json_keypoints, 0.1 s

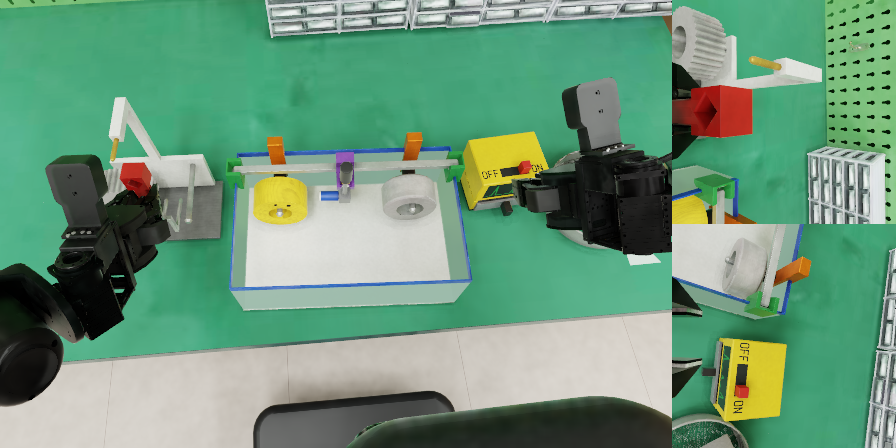R 465 -258 245, 57 9 -82, 16 -99 0, 32. L 512 302 233, 85 -6 -53, -6 -100 1, 18. Camera 151 58 862, 41 -4 -91, -10 -99 0
{"right": {"points": [396.2, -268.5, 343.4, 460.6, -232.6, 245.2, 468.7, -283.8, 245.5]}, "left": {"points": [410.9, 309.1, 296.8, 511.1, 282.8, 233.3, 513.5, 320.7, 232.8]}}

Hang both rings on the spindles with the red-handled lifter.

{"right": {"points": [396.2, -268.6, 343.2, 460.6, -232.7, 245.1, 468.7, -283.9, 245.3]}, "left": {"points": [414.9, 325.7, 289.4, 515.7, 309.8, 225.5, 516.8, 329.7, 225.4]}}
